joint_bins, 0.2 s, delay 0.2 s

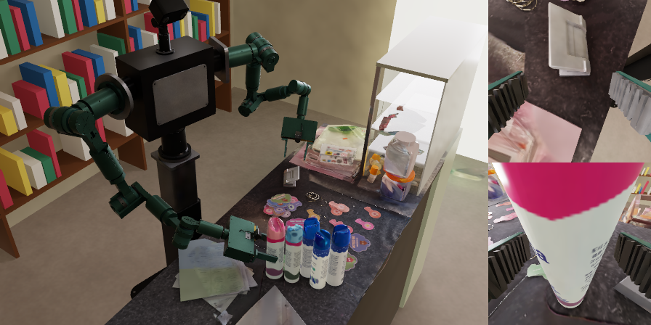R joints -80 106 109 -83 46 49 -74, 609 -66 118, 65 66 -37, 71 -71 0, 79. L joints 103 86 -121 -128 -45 100 47, 238 454 75, 30 -50 -81, -78 -62 9, 79. Torso joints 213. Base. Camera 1412 -945 1281, -60 56 -56, 68 73 0

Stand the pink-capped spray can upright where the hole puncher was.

128 128 128 128 128 129 128 205 128 128 128 128 128 128 128 255 128 128 128 128
